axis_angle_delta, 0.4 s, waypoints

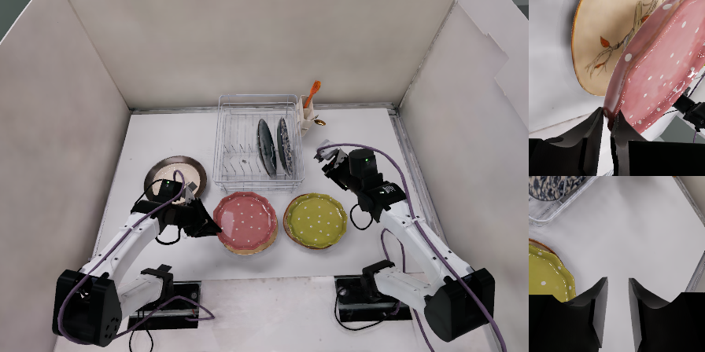R 316 -224 201, 79 24 -56, 55 -68 48, 23. L 176 153 104, 23 -58 -79, 28 -73 62, 11. Camera -163 12 968, 52 -1 -86, -3 -100 -1

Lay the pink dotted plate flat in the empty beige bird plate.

right position: 0.0 0.0 0.0; gripper: 2.2
left position: 0.5 -0.1 -0.6; rotation: -0.03 -0.72 0.70 1.2; gripper: 0.0
